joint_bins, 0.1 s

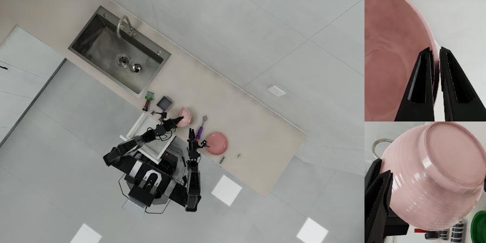R joints 30 129 -50 -73 6 72, 473 -76 149, 84 53 -9, 8 -28 -96, 65. L joints -35 131 -76 -50 5 -66, 515 27 189, 88 -47 -10, -11 -39 91, 6. Camera 422 -28 1478, 5 3 -100, 49 -87 0

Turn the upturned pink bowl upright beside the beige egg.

127 118 131 141 123 107 175 128 132 118 143 127 147 0
